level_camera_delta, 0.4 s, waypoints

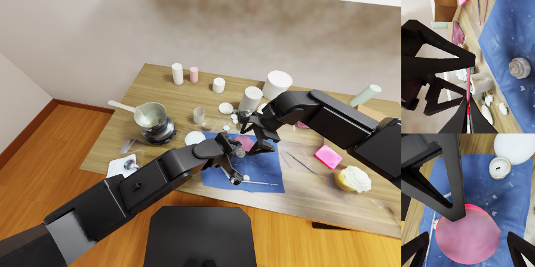R 169 454 235, -44 88 -18, -9 16 98, 88. L 132 443 220, 80 39 45, -34 92 -20, 2. Base. Camera 579, 2 86 51, 100 -2 0

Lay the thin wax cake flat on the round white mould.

R510474515500518496501 L472501514503496499498 B500500500
